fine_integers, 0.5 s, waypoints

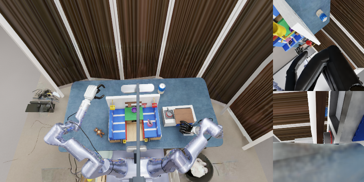R 338 -360 146, 88 48 -4, -8 5 -100, 10, tips -16 97 115, -32 108 141, -31 77 88, -46 80 76, -61 81 63. L 504 232 377, 20 -87 -45, 78 -13 61, 50, tips 21 88 122, 42 130 141, 32 81 73, 48 82 65, 64 82 55. Camera -92 9 1389, 51 -2 -86, -3 -100 0
33803,-36043,14633,-13977,9070,-7570,999,-1564,9705,11492,-3159,10786,14101,-3089,7742,8814,-4618,7956,7563,-6116,8123,6341,50396,23215,37696,17786,10246,-3741,4953,2121,8832,12166,4210,13024,14101,3186,8136,7339,4839,8195,6522,6432,8209,5541

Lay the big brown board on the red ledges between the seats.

37342,-21349,26625,-8210,8189,-9543,0,-1567,9704,11503,-3154,10746,14086,-3084,7745,8804,-4618,7956,7563,-6114,8125,6336,50392,23214,37690,17788,10270,-3737,5463,2095,8882,12102,4209,12968,14094,3183,8138,7334,4839,8195,6522,6432,8209,5541
